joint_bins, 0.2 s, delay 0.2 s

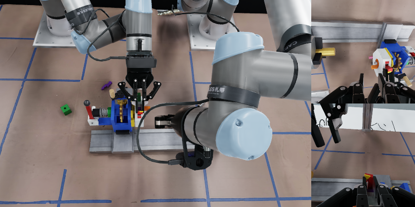R joints 123 -70 116 -183 -114 18, 547 7 187, 76 2 -65, 5 -100 3, 16. L joints -96 -130 -50 -118 72 -8, 607 87 239, -48 -27 -84, 16 -96 22, 28. Camera 869 17 792, -49 6 -87, 2 100 5

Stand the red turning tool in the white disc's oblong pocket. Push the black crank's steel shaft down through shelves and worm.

128 130 129 123 127 127 0 128 128 128 128 128 128 81
